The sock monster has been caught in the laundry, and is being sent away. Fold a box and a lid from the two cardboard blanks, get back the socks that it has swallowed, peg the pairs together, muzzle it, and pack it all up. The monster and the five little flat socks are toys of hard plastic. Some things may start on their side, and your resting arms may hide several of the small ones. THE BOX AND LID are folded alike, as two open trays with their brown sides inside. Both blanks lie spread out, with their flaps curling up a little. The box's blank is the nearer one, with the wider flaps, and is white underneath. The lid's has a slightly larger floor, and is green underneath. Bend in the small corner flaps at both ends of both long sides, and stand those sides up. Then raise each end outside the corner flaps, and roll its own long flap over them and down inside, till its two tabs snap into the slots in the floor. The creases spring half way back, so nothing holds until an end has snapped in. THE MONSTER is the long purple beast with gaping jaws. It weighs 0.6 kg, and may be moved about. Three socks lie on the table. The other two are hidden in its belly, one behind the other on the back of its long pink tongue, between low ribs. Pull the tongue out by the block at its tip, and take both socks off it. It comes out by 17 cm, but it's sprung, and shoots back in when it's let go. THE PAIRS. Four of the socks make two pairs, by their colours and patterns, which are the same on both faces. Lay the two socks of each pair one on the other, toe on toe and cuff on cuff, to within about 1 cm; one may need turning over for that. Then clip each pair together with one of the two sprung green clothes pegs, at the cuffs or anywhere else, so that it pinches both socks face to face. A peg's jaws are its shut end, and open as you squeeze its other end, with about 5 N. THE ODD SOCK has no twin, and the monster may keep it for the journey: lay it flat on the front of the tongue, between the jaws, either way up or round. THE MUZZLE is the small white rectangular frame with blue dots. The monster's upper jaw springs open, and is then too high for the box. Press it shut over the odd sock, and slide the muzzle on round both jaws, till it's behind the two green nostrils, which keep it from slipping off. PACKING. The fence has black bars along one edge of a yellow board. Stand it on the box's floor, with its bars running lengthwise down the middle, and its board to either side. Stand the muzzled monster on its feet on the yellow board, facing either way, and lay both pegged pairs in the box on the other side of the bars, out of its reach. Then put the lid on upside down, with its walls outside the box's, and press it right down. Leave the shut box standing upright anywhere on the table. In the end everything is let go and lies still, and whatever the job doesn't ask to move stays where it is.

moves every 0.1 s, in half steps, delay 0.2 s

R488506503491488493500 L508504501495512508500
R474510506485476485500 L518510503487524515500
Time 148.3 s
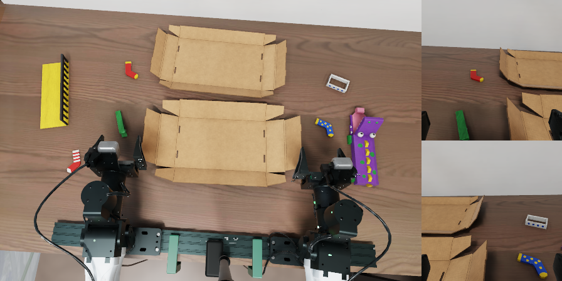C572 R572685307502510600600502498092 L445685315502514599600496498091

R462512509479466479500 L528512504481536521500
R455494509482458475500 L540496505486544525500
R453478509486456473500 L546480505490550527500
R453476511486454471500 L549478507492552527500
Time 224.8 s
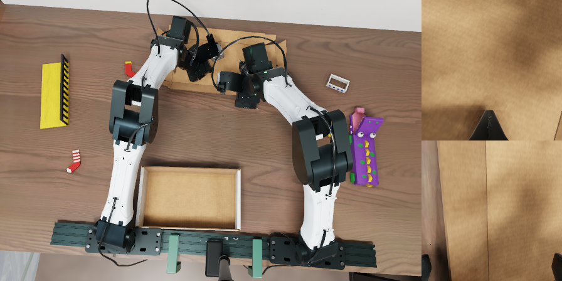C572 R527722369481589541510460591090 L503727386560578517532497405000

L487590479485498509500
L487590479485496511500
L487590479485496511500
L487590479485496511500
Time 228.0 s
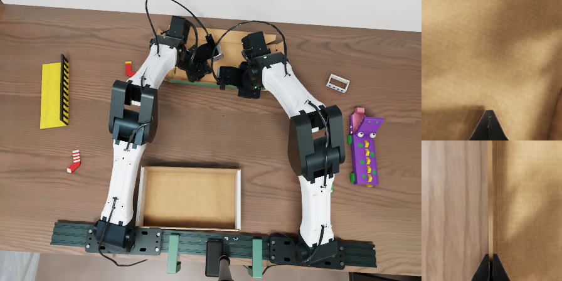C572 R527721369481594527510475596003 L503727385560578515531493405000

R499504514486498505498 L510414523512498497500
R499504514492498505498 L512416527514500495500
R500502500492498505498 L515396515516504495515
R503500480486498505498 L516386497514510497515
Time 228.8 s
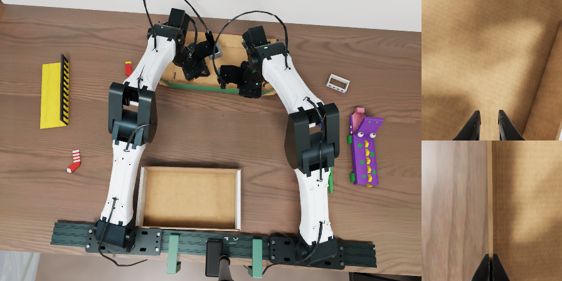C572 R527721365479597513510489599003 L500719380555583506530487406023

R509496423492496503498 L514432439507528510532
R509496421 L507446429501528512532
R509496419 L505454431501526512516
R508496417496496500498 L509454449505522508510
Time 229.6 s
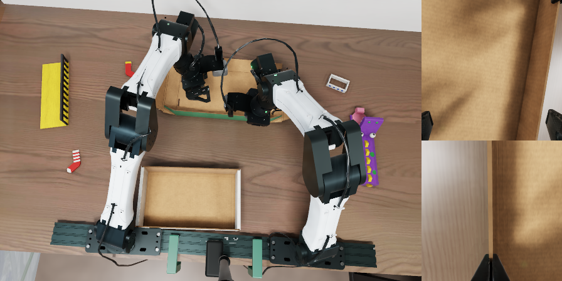C572 R531721340477597506509496600003 L499710360543589487511481402087

R503494422 L511460485508508497500
R503494424500496500498 L511460485506508498500
R505492422500494500498 L511458483506508498500
R503492426 L513458487508508497500
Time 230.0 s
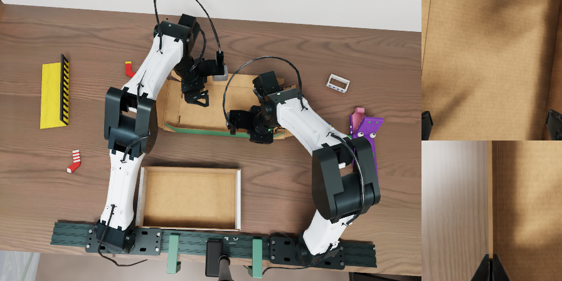C572 R532721327477597503507498600003 L499710356540590484507480402087

R503492426 L513458487508508497500
R503492426502496500498 L513458485508508499500
R503492430 L513460485508508499500
R504496434502498500498 L513462483508508499500
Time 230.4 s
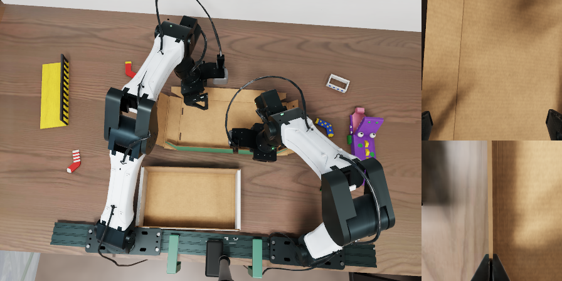C572 R534720313477597501506500600003 L498709353538591481505478403087

R502498436502498500498 L511462481506508500500
R498500442 L511464481506508500500
R497502450 L511466483506508498500
R496502472 L511478481506508498500
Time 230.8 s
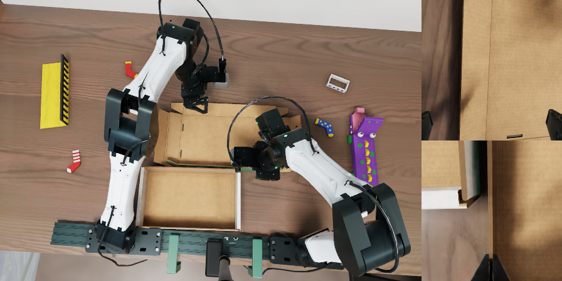C572 R535720300477597499504502600003 L498709350535591478502476403087

R497502482 L510488477506510500500
R495502490 L513512485508508497500
R495500492500494500498 L516526497510506495500
R497500492500494500498 L514520501510504495500
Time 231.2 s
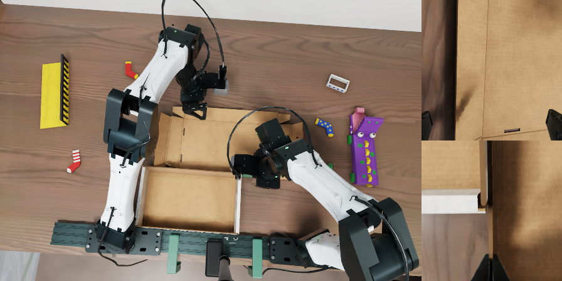C572 R535721297477597502507500600003 L497711345531591474500473404087

R497500492500494500498 L512516501508502495500
R495500492500494500498 L514514503508502495500
R495500492500494500498 L514512503508502495500
R496500494502492500498 L514502503508502495500
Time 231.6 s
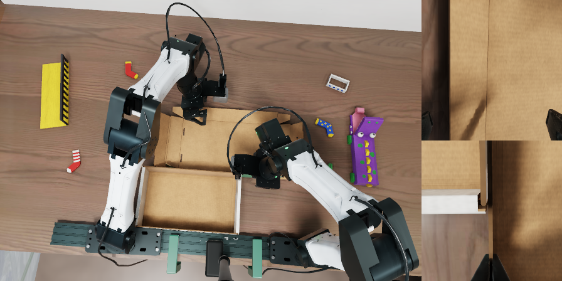C572 R535721297477597502507500600003 L497719344531592475498474403087

R496500494502492500498 L516502503506502496500
R495500492500494500498 L516502505506502496500
R497500492500494500498 L516504505506502496500
R495500492500494500498 L516508503506502496500
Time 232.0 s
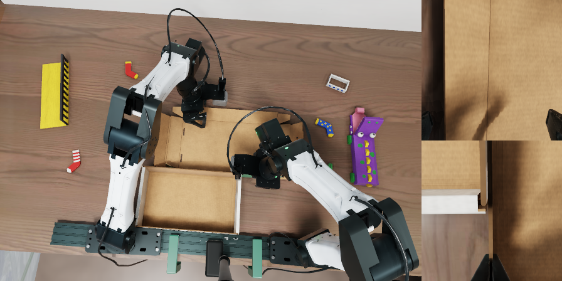C572 R535721297477597502507500600003 L497722344531592475498475403087

R496500494502492500498 L516510501504502496500
R496500494502494500498 L516510501504502496500
R495500492500494500498 L516508503504502496500
R497502492500494500498 L514504503
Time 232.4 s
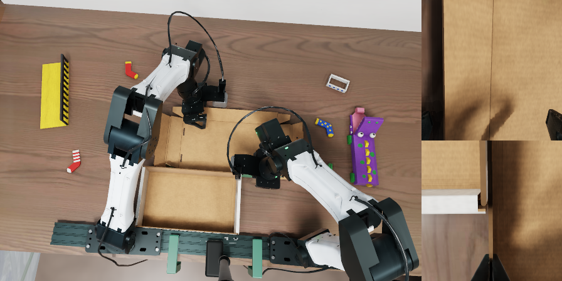C572 R535721297477597502507500600003 L497724344531592476498476403087

R497500492500492500498 L514502503
R497500492500492500498 L514502503
R496500494500492500498 L514500503
R496500494502494500498 L514500503
R496500494502492500498 L514500503
R496500494500494500498 L516500503
R497500492500492500498 L514500503
R496500494502492500498 L512500501
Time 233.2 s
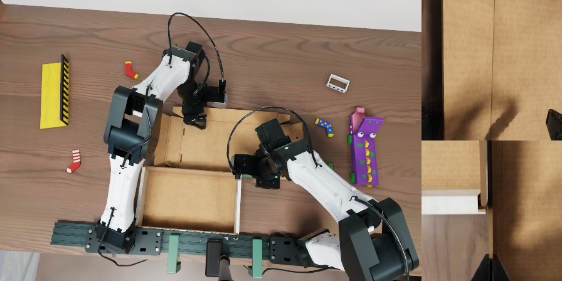C572 R535721297477597502507500600003 L497725344531592477498476403087

R496500494502492500498 L512500501
R496500494500494500498 L512500501
R497500492500494500498 L512500501
R496500494500492500498 L510500501
R496500494502492500498 L510500501
R496500494502492500498 L510500501
R496500494500492500498 L512500501
R497500492500494500498 L512500501
R496500494502492500498 L510500499
R496500494502492500498 L508500499
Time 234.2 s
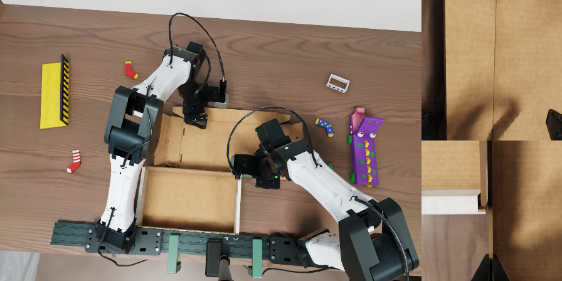C572 R535721297477597502507500600003 L498725344531592477497477403087

R498500494500492500498 L508500501
R497500492500492500498 L508500501
R496500494502492500498 L508500499
R496500494502492500498 L508500501
R496500494500492500498 L508498499
R497500492500494500498 L506498500
R496500494502492500498 L514500493500502498489
R496500494502492500498 L517500487500502498489
R498500494500494500498 L521500485500504498494
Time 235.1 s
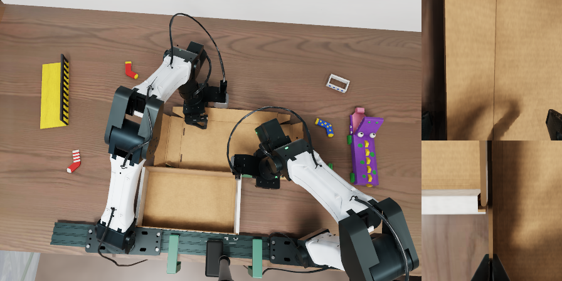C572 R535721297477597502507500600003 L498725344531592477497477403085

R497500492500494500498 L519496483
R496500494502492500498 L519496481498502498484
R496500494502492500498 L519494481498502498484
R497500492500492500498 L515490487500502498477
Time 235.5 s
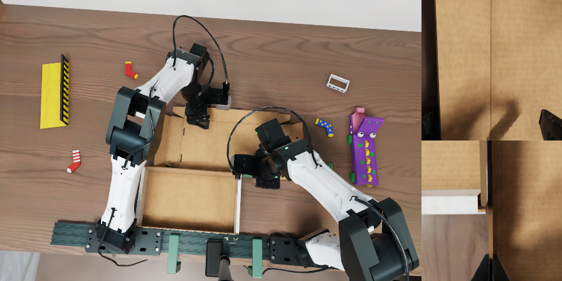C572 R535721297477597502507500600003 L500726343531592478495478403073

R497500492500492500498 L511488487500500498484
R496500494502492500498 L511486483504500498477
R496500496502492500498 L510484477508500497484
R498500494502492500498 L510482473510500497477
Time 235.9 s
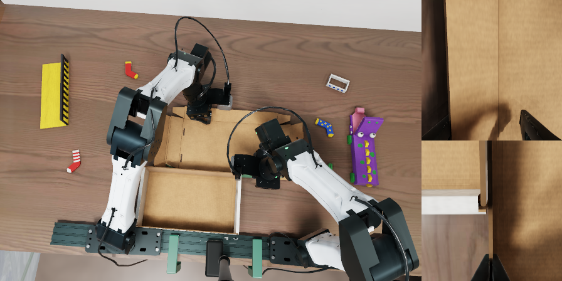C572 R535721296477597501507500600003 L501726345532593481494482402043

R498500494500492500498 L508484473510500499483
R498500494500492500498 L508488475508500499476
R496500494502492500498 L507490482506500500484
R496500496502492500498 L505488490
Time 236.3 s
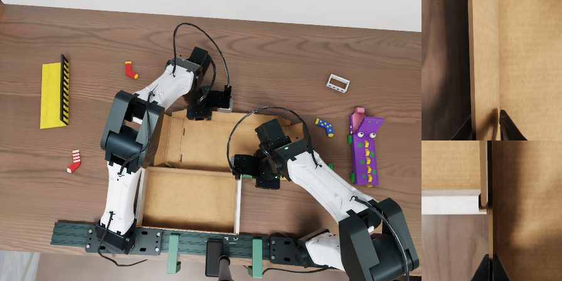C572 R535721296477597501508500600003 L501726344533594489493490401011

R498500494502492500498 L506488494
R498500494502492500498 L506488494
R498502494500492500498 L506488494
R498500494500492500498 L506488494
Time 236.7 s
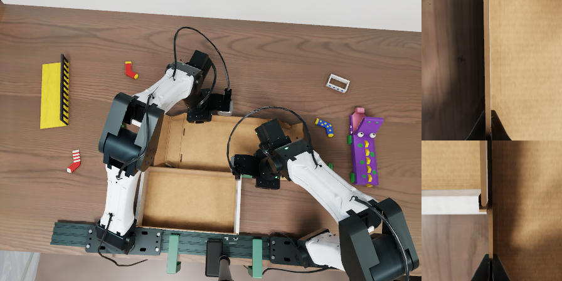C572 R535721296477597501508500600003 L502726342533594490493492401003

R498500494502492500498 L506488494
R496500494502492500498 L506488494
R498500494502492500498 L506488496
R498502494500492500498 L506488496
R498500494502492500498 L506490496
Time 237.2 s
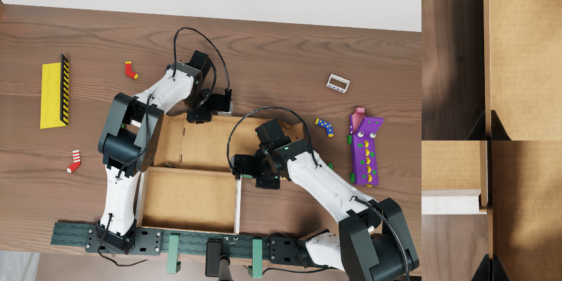C572 R535721296477597501508500600003 L502726342533594491493493400003

R498500494502492500498 L506492498
R498500494500492500498 L506494496
R498502494500492500498 L506494498
R498500494502492500498 L506494496
R496500494502492500498 L506494496
R498500494502492500498 L506494498
R498500494502492500498 L506494496
R498500494500492500498 L506494496
R498500494500492500498 L506494496
R496500494502492500498 L506494496
R496500496502492500498 L506494496
R498500494502492500498 L506494496
R498500494502492500498 L504496498
R498500494502492500498 L504496498
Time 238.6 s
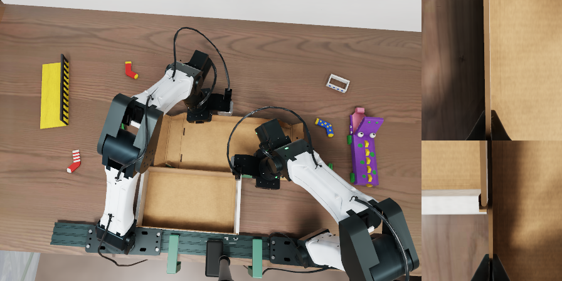C572 R535721296477597501508500600003 L502725342533594492493494400003

R498500494500492500498 L504498498
R498500494500492500498 L504498498
R496500494502492500498 L501506492496500500498
R496500496502492500498 L497514484494500502498
R498500496500494500519 L495522478490500505498
R498500496500496500519 L492530472486500505498
R498500500500498500534 L490538467484500507498
R498498502500502500522 L485546461480500507498
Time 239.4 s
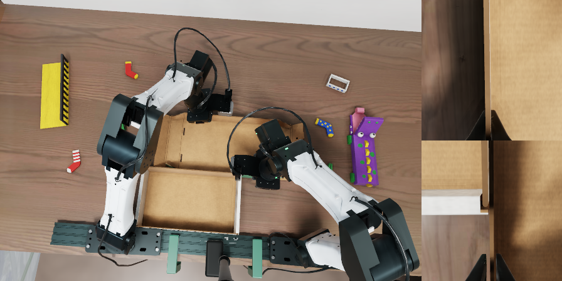C572 R535721296477597501507501600014 L502725342532594492493494400003

R498468502500502500510 L487544461480500507498
R498438504 L487542461480500507498
R491432519508500503500 L487542461480500507498
R499418538517500511500 L487542463480500507498
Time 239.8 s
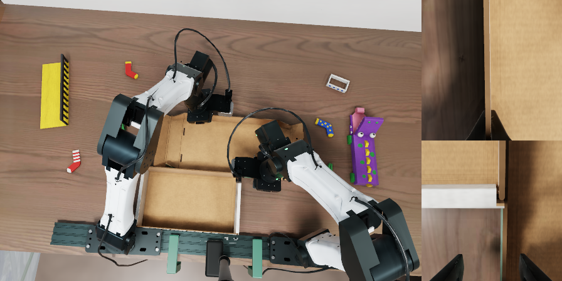C572 R536720293479598496507505600041 L502726342532594493493495400003

R520416529511500511500 L487540461480500507498
R518434527511500509500 L487540463480500507498
R530458534515496513500 L487542461480500507498
R546478527511496515500 L487540461480500507498
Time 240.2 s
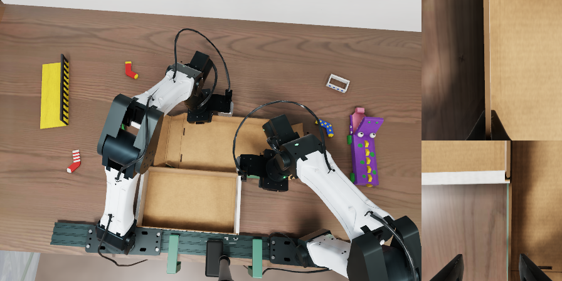C572 R538711293478597496509506599041 L502726342532594493494495400003

R555486520509494513500 L487540461480500507498
R547490513509490513500 L487540461480500507498
R526492506507488510500 L487542463480500507498
R518502503507490508500 L487540461480500507498
